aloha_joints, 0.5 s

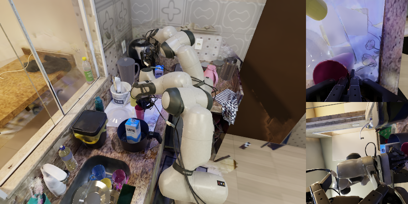R joints -14 31 -44 -101 62 38 -53, 407 -459 373, -1 100 0, -13 0 -99, 89. L joints -82 37 28 -95 -16 129 41, 378 -272 118, 7 1 -100, -100 -1 -7, 5. Camera 72 623 1031, 19 -72 -66, -97 -26 0
[-1.434, 0.646, 0.493, -1.662, -0.286, 2.252, 0.708, 0.06, -0.251, 0.541, -0.765, -1.771, 1.082, 0.666, -0.917, 1.00]

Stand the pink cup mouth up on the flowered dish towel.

[-1.423, 0.676, 0.476, -1.673, -0.301, 2.302, 0.716, 0.51, -0.251, 0.541, -0.765, -1.772, 1.082, 0.666, -0.917, 1.00]
